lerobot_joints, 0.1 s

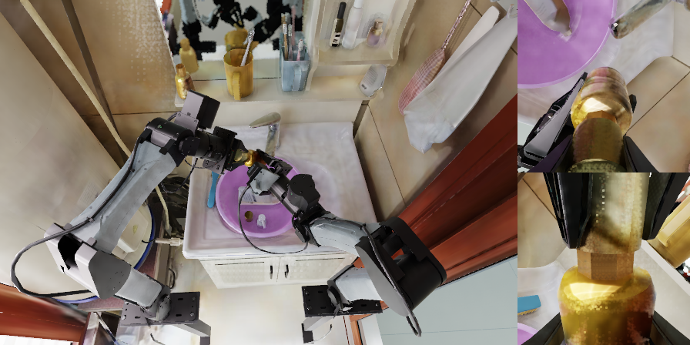R joints 32 76 23 56 -4 -42, 329 -32 235, 81 59 5, 40 -62 67, 45. L joints -31 88 94 -59 19 -93, 305 5 284, 32 -57 -76, 73 -37 58, 30. Camera -134 -32 870, 55 -1 -83, -5 -100 -2
{"right_j1.pos": 31.6, "right_j2.pos": 76.4, "right_j3.pos": 23.5, "right_j4.pos": 55.9, "right_j5.pos": -4.2, "right_j6.pos": -42.1, "right_grip.pos": 46, "left_j1.pos": -30.5, "left_j2.pos": 88.1, "left_j3.pos": 93.6, "left_j4.pos": -59.1, "left_j5.pos": 19.1, "left_j6.pos": -93.3, "left_grip.pos": 30}

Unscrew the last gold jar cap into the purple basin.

{"right_j1.pos": 30.7, "right_j2.pos": 77.6, "right_j3.pos": 23.4, "right_j4.pos": 56.9, "right_j5.pos": -4.2, "right_j6.pos": -41.8, "right_grip.pos": 0, "left_j1.pos": -29.5, "left_j2.pos": 87.0, "left_j3.pos": 96.1, "left_j4.pos": -61.8, "left_j5.pos": 19.0, "left_j6.pos": -93.3, "left_grip.pos": 0}
